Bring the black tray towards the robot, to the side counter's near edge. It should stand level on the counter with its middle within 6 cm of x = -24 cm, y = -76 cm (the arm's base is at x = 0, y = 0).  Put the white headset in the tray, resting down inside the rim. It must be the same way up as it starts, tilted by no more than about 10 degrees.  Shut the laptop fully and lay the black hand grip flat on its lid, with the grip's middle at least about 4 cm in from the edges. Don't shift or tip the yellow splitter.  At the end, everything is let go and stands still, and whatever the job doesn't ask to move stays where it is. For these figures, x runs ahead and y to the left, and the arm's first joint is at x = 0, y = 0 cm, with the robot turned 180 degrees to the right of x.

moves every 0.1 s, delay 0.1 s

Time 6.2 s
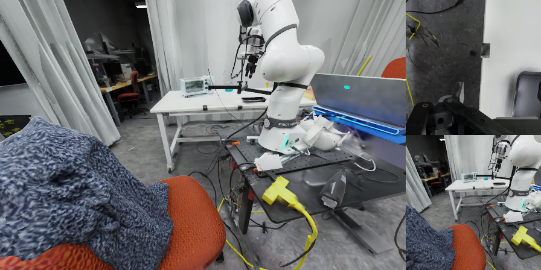C529 R596544563482598509498491600088e565454447

R564566555509508496500e510576550
R560562548509506496500e513572542
R556556541508505496500e516567534
R551549534508503496500e518559526
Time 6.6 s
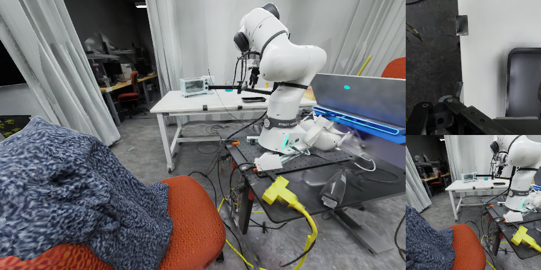C529 R608565575485598514505486599088e565474460

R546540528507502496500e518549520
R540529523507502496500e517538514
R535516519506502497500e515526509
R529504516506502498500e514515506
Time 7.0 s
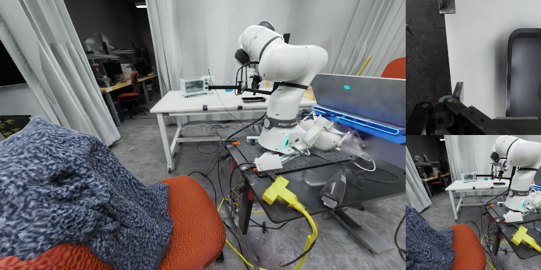C529 R614579579488598516506485599088e567486465

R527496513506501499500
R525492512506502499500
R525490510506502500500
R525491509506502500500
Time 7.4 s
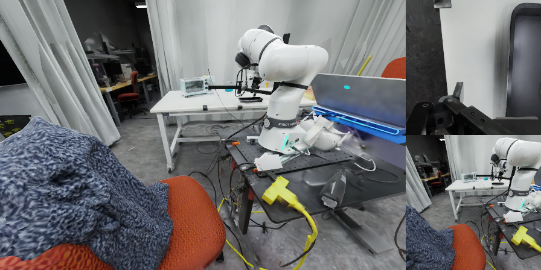C529 R614579580488598516505484599088e568489465

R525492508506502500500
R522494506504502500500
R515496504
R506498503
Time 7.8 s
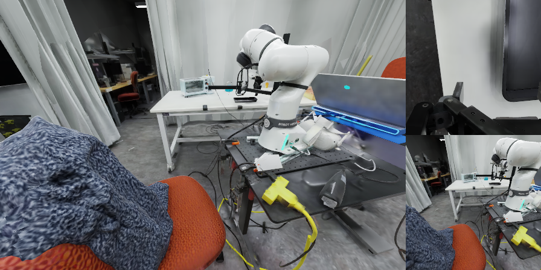C529 R621577581489597520507480598088e570489466

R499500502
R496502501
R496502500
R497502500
